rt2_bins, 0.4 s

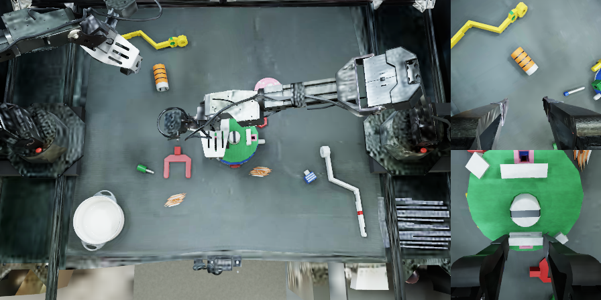R -5 14 68, -1 0 -100, -100 0 1, 40. L 142 225 181, 15 -25 -96, -51 -85 14, 40. Camera -264 -1 990, 24 0 -97, -1 -100 0

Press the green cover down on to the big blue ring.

0 127 127 123 137 127 131 255 128 128 128 128 128 128 100
